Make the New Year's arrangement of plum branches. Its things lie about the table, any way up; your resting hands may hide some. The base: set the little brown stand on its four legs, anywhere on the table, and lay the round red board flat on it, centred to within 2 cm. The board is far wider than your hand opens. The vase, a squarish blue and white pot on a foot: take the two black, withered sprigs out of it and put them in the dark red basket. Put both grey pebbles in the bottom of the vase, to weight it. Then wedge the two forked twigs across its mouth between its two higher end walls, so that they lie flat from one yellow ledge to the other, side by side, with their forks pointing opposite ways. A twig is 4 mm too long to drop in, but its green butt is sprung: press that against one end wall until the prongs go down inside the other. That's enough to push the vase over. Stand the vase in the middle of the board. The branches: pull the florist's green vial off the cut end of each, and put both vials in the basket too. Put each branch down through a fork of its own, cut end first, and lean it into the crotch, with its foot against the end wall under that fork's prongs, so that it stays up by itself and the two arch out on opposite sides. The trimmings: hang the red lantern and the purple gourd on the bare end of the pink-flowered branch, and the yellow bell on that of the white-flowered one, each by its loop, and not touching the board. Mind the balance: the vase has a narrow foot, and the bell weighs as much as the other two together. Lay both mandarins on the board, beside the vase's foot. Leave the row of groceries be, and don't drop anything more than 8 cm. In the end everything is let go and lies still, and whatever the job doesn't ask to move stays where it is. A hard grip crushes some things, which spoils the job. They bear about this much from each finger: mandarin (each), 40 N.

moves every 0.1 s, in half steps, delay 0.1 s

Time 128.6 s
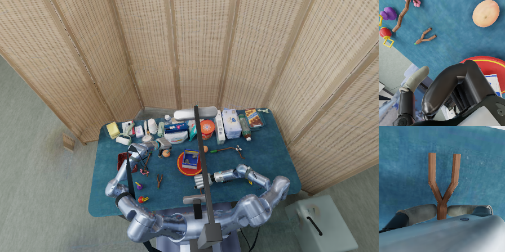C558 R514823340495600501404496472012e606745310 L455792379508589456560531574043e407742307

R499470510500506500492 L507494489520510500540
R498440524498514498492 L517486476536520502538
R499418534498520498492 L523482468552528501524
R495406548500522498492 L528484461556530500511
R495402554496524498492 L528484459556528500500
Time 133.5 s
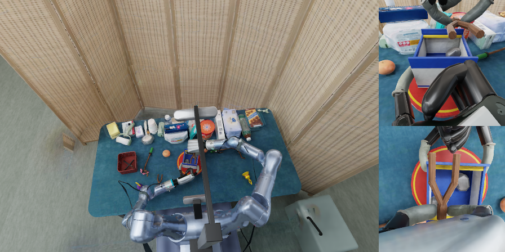C558 R503791379496599485401498511012e593721334 L495805367514534593599500485094e424770280

R502522500494500503492
R502528502493502505492
R502526504496502504492
R503522506
R503514510
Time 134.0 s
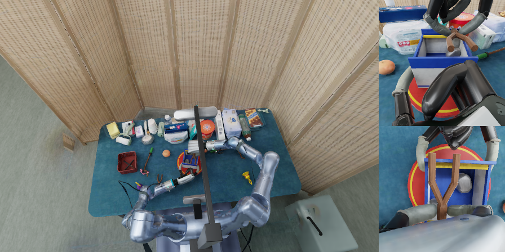C558 R503797380493598481401495511012e591726334 L495805367514534593599500485094e424770280

R503508512
R501502512
R503502514
R503500514
R503500512
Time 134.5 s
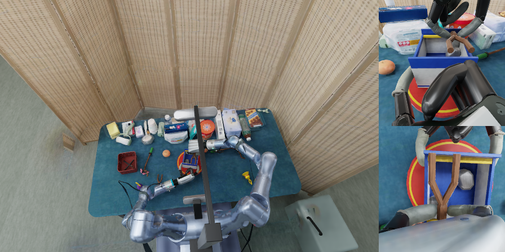C558 R504798382493598480401495511012e590728334 L495805367514534593599500485094e424770280

R503500510504502498492
R501500508508502499492
R503502508516502498492
R507504511520502496492
R507502509520502496492
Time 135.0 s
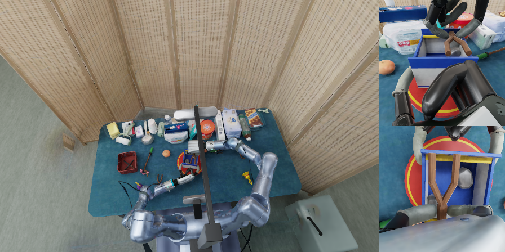C558 R503798382494599488401495509012e591729333 L495805367514534593599500485094e424770280

R509504509519502496492
R510504505512502497492
R508504503506502499492
R508504503
R508504503
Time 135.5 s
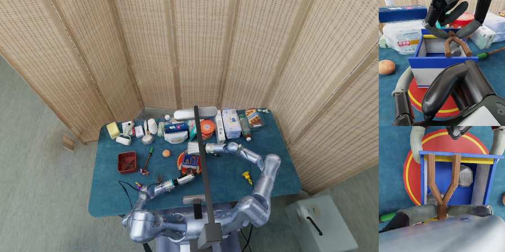C558 R503798382494600496401495509012e594729332 L495805367514534593599500485094e424770280

R508504503
R508504503
R508504505
R508504505
R508504505
